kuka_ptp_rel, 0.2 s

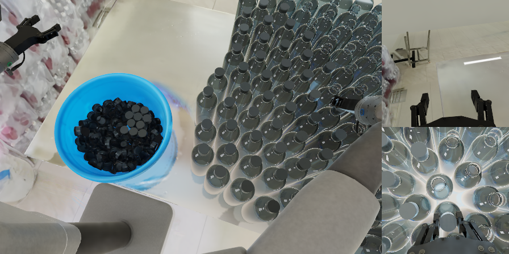R joints 116 59 -132 -34 74 51 47, 541 -642 235, 51 -2 -86, -6 -100 -1, 27. L joints -12 11 -2 -117 -13 52 -4, 574 222 231, 97 -15 -21, -15 -99 0, 72. Camera 169 -362 799, 34 12 -93, 29 -96 -1

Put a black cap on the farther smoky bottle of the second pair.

R: PTP_REL {A1 -0.60, A2 -0.41, A3 -0.26, A4 0.80, A5 -0.04, A6 -0.33, A7 0.76}
R: GRIP(14.9)
L: GRIP(72.4)
